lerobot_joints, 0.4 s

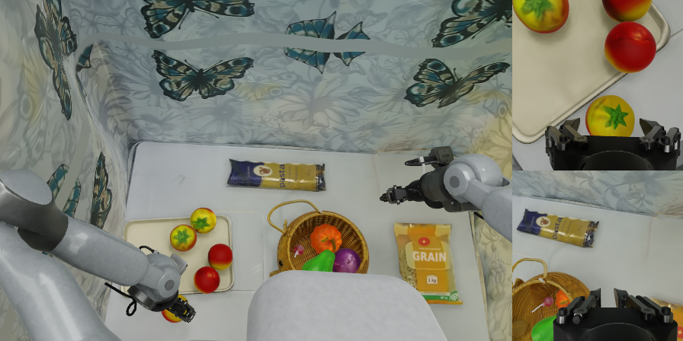R joints 70 28 -125 103 124 -40 6, 484 -282 217, 24 29 -93, 29 -93 -21, 22. L joints -43 -50 133 -123 -122 14 -33, 223 235 41, 0 0 -100, -50 -87 0, 88. Camera 18 34 1287, 44 1 -90, 5 -100 2
{"right_j1.pos": 70.3, "right_j2.pos": 27.8, "right_j3.pos": -124.9, "right_j4.pos": 103.1, "right_j5.pos": 123.9, "right_j6.pos": -40.1, "right_j7.pos": 5.6, "right_grip.pos": 24, "left_j1.pos": -42.6, "left_j2.pos": -50.5, "left_j3.pos": 132.7, "left_j4.pos": -122.6, "left_j5.pos": -122.3, "left_j6.pos": 14.2, "left_j7.pos": -32.8, "left_grip.pos": 99}

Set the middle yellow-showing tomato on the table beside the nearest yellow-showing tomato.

{"right_j1.pos": 70.3, "right_j2.pos": 27.8, "right_j3.pos": -124.9, "right_j4.pos": 103.1, "right_j5.pos": 123.9, "right_j6.pos": -40.1, "right_j7.pos": 5.6, "right_grip.pos": 24, "left_j1.pos": -57.4, "left_j2.pos": -47.3, "left_j3.pos": 133.8, "left_j4.pos": -128.4, "left_j5.pos": -127.1, "left_j6.pos": 23.3, "left_j7.pos": -31.9, "left_grip.pos": 100}
